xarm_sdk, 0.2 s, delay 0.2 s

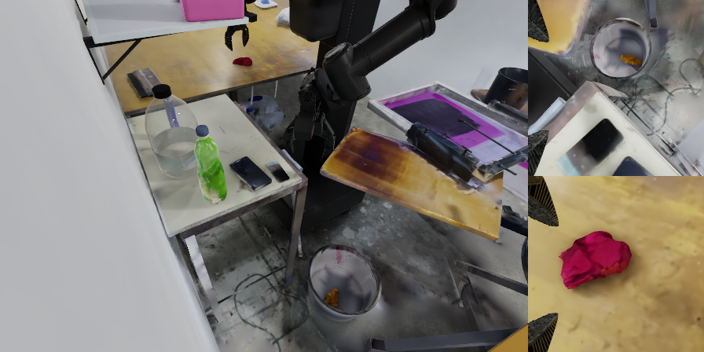R 97 -451 74, 3 0 -100, 94 34 3, 95. L 271 447 60, -7 3 -100, 68 -73 -7, 95. Camera 719 947 645, -34 -61 -71, -87 49 0
right.set_servo_cartesian([97.1, -450.9, 74.3, 178.3, 0.6, 109.9])
right.set_gripper_position(850)
left.set_servo_cartesian([271.2, 446.7, 60.1, -176.3, 1.7, 43.2])
left.set_gripper_position(850)

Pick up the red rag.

right.set_servo_cartesian([76.0, -425.6, 31.1, 179.9, 4.0, 124.3])
left.set_servo_cartesian([304.6, 320.3, 64.5, -178.7, 4.1, 57.2])
left.set_gripper_position(846)
